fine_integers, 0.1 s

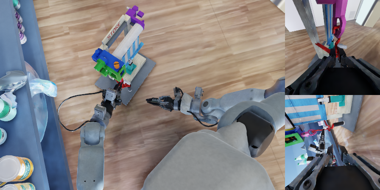R 321 -211 190, 81 49 -33, -36 -2 -93, 18. L 473 -181 199, 35 -85 -39, -92 -40 4, 8. Camera 116 44 1433, 19 -20 -96, -72 -69 0
32077,-21102,18971,-16124,10932,-5718,1785,47256,-18052,19934,18457,-11779,11908,756

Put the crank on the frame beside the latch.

32058,-21101,18973,-16114,10935,-5721,1878,47332,-18047,19403,18375,-12041,12229,0
